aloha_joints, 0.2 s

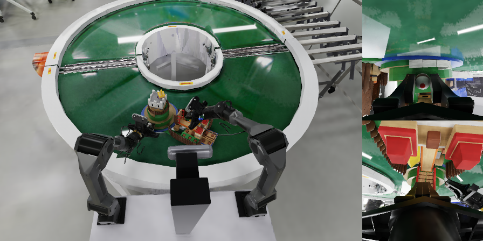R joints 20 106 -68 57 30 -84, 399 -50 116, 41 58 -70, -86 51 -8, 0. L joints -17 109 -36 12 -36 -6, 402 153 40, 78 -36 -51, 42 91 0, 24. Camera -181 28 920, 57 -4 -82, -5 -100 1
[-0.303, 1.894, -0.627, 0.213, -0.632, -0.109, 0.28, 0.343, 1.847, -1.187, 0.995, 0.520, -1.458, 0.00]

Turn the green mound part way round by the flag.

[-0.303, 1.920, -0.623, 0.196, -0.667, -0.091, 0.00, 0.341, 1.888, -1.180, 1.054, 0.545, -1.461, 0.00]
